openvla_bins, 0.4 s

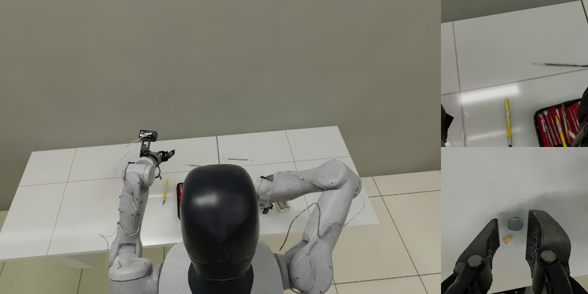R 203 300 1265, 5 50 87, 94 28 -21, 24. L -274 15 1153, 9 -35 93, 100 7 -7, 120. Camera 1234, -3 -56 -83

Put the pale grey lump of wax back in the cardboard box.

128 128 128 128 128 128 44 128 128 128 128 128 128 255
